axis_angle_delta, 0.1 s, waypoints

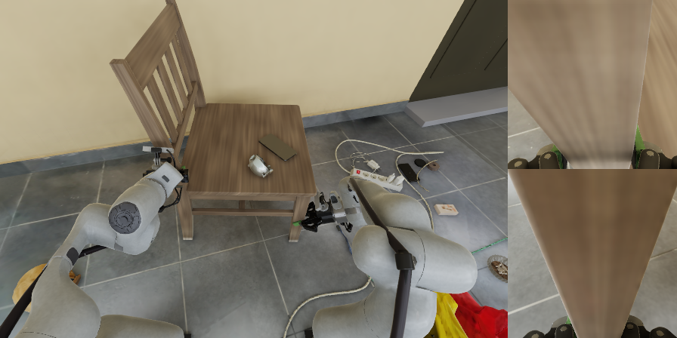R 446 -215 189, 11 86 -49, 99 -13 0, 32. L 472 251 501, 87 -5 -50, -5 -100 0, 56. Camera -103 10 1146, 66 -4 -75, -3 -100 2

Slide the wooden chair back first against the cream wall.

right position: -1.5 2.5 1.2; rotation: 0.22 0.10 0.97 2.1; gripper: 0.0
left position: 0.3 1.9 1.2; rotation: -0.21 -0.96 -0.17 0.8; gripper: 1.5
